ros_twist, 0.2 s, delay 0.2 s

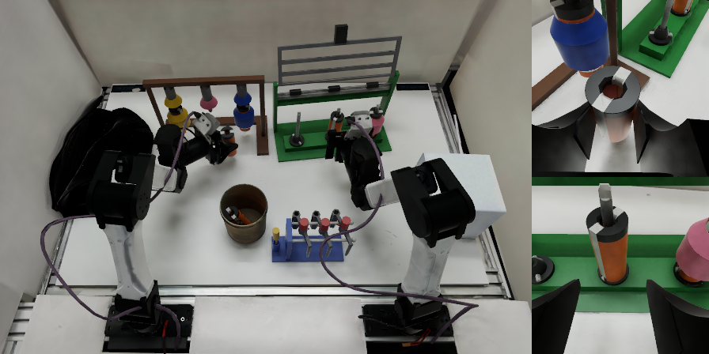R 481 -185 95, 98 13 -16, 13 -99 -1, 68. L 473 131 95, 61 -79 -12, -79 -61 -1, 38. Camera -178 14 954, 52 1 -85, 0 -100 -2

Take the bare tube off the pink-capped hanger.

right_twist: {linear: {x: 0.000, y: 0.000, z: 0.000}, angular: {x: 0.00, y: 0.00, z: 0.00}}
right_gripper: {position: 0.068}
left_twist: {linear: {x: 0.006, y: 0.004, z: -0.025}, angular: {x: 0.00, y: 0.00, z: 0.00}}
left_gripper: {position: 0.000}
